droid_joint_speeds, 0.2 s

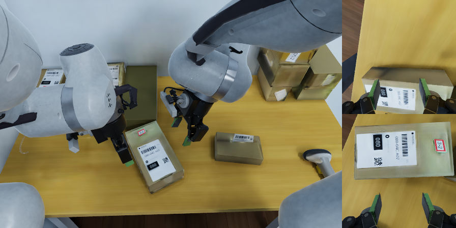R joints 6 1 22 -151 44 146 -122, 339 -56 96, -17 37 -92, 91 41 0, 73. L joints 9 -19 -46 -165 -43 144 -111, 270 110 100, -11 -15 -98, 91 39 -17, 71. Camera -104 -6 716, 65 -3 -76, -3 -100 1

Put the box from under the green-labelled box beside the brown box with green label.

[0.02, -0.01, -0.02, 0.00, 0.00, 0.00, 0.00, 0.18, -0.01, 0.00, 0.00, 0.00, 0.00, 0.01, 0.00, 0.19]
